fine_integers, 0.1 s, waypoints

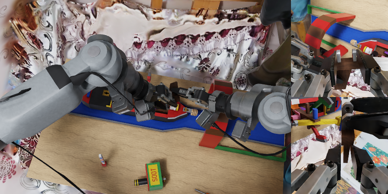R 513 -16 408, 43 76 -49, -6 56 82, 17. L 470 0 405, 5 -56 -82, -7 82 -57, 29. Camera 106 59 1290, 40 1 -92, 3 -100 0
51337,-1642,40846,2215,23895,12801,1689,46961,25,40517,-1261,29703,-9203,2900

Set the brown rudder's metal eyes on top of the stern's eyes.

51721,-1032,40446,2225,23863,12677,1620,46942,105,40576,-1386,29723,-9217,0
